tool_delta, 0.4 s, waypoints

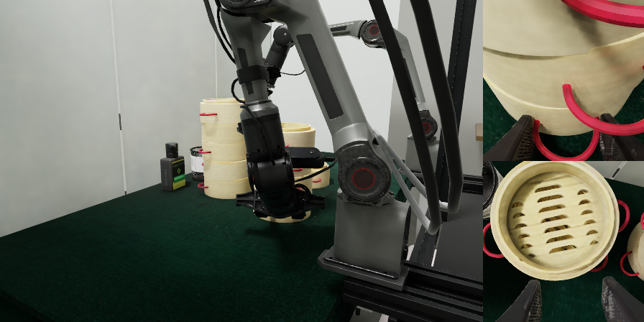R 44 74 1140, -38 92 10, 26 1 97, 41. L 80 257 683, 13 56 82, 99 -1 -15, 43. Camera 289, 0 22 98, 100 0 0

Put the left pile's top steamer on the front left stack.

R519529501497509505501 L498500500501498500457
